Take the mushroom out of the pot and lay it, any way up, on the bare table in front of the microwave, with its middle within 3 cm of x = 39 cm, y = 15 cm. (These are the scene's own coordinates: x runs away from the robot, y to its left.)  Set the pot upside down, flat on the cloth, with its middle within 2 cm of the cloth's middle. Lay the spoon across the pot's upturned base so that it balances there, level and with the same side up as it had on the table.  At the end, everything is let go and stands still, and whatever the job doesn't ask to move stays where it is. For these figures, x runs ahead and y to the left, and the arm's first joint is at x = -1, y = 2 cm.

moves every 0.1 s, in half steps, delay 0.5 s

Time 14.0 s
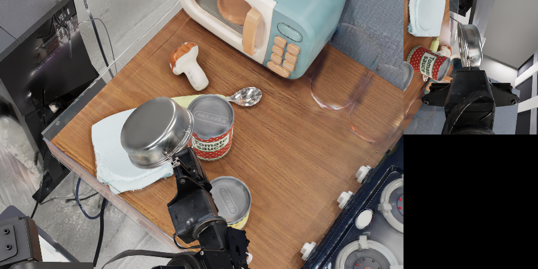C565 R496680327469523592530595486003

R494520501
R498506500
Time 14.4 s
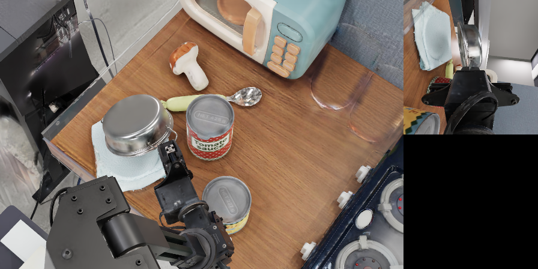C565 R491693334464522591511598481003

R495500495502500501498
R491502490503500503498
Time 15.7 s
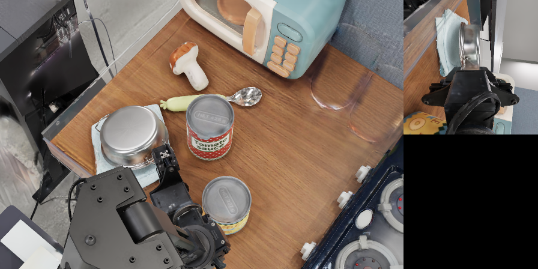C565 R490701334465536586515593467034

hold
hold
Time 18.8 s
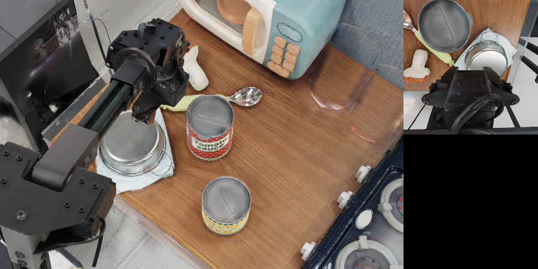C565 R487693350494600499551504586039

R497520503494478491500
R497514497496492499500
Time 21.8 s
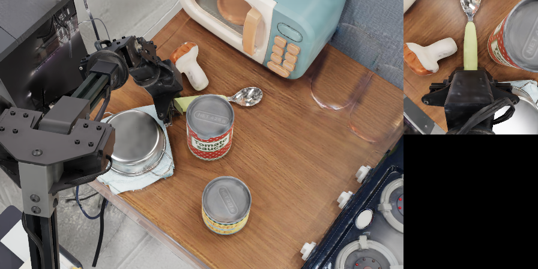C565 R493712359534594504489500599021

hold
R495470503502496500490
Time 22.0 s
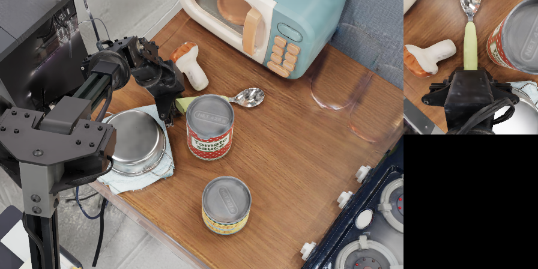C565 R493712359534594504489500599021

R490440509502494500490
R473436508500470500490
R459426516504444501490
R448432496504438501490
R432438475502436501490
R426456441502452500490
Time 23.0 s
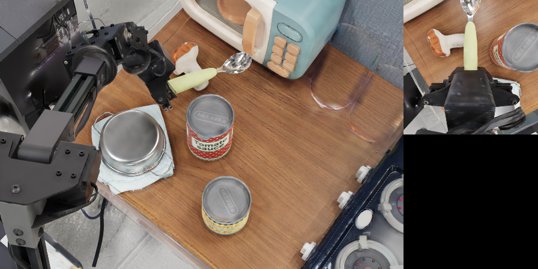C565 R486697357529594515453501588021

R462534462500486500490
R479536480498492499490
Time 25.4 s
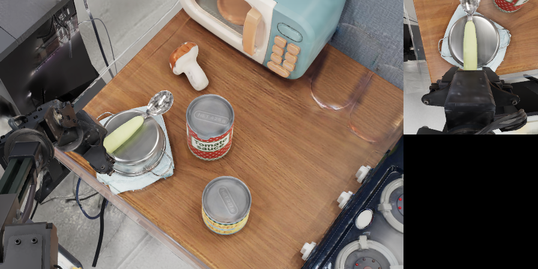C565 R467701334522596518434501575039

R475476498
R488484501
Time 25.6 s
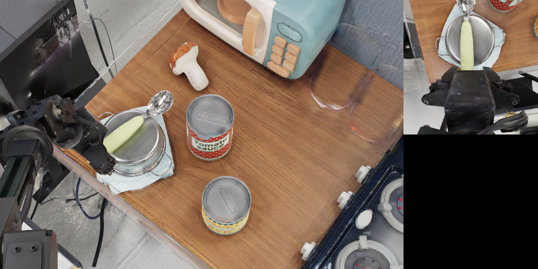C565 R468696334522596516436502577039

R496490501
R498490500
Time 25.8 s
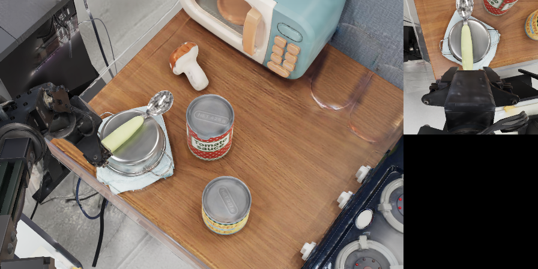C565 R466690334522596517436501577039

R499490502
R499490502
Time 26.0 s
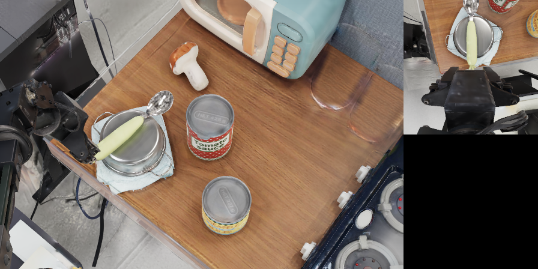C565 R462687333522596519434500575039

R498494500
hold
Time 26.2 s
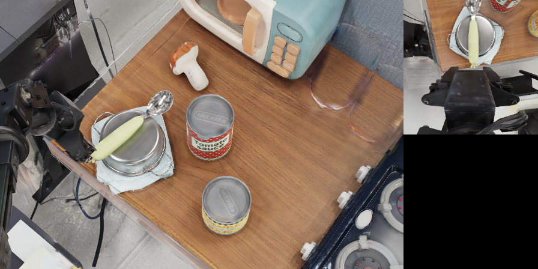C565 R462687333522596519434500575039

hold
hold
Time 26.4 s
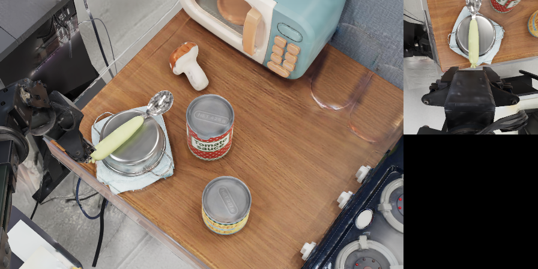C565 R462687333522596519434500575039

hold
hold
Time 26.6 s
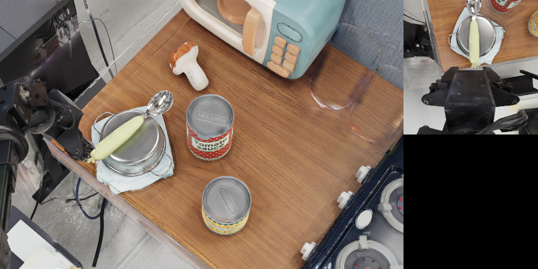C565 R462686333522596519434500575039

hold
hold
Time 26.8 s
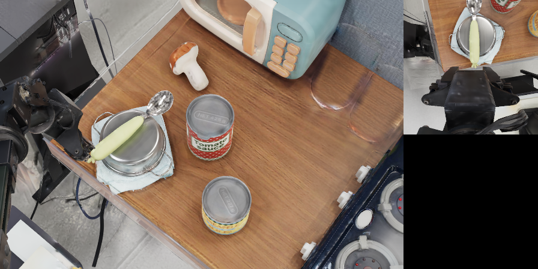C565 R462686333521596520434499575039

hold
hold
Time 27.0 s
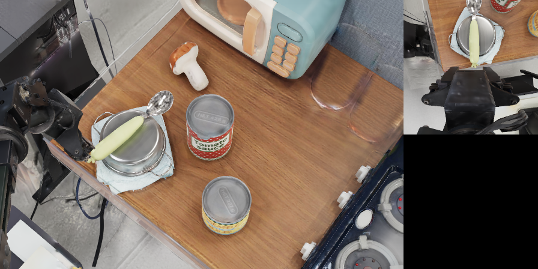C565 R462686333521596519434499575039

hold
hold
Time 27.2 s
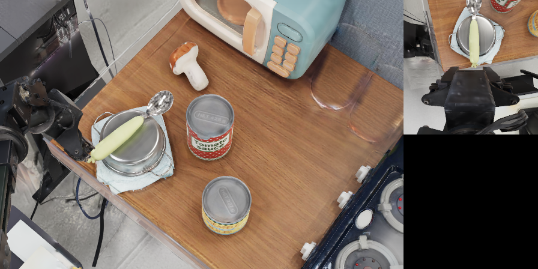C565 R462686333521596519434499575039

hold
hold
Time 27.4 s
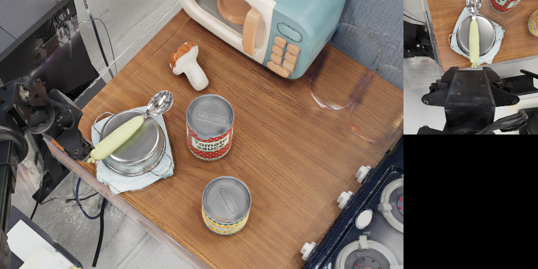C565 R462686333521596519434499575039

hold
hold
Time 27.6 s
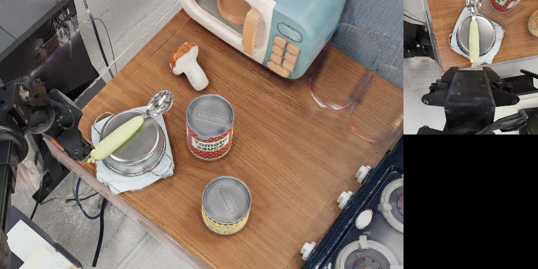C565 R462686333521596519434499575039

done
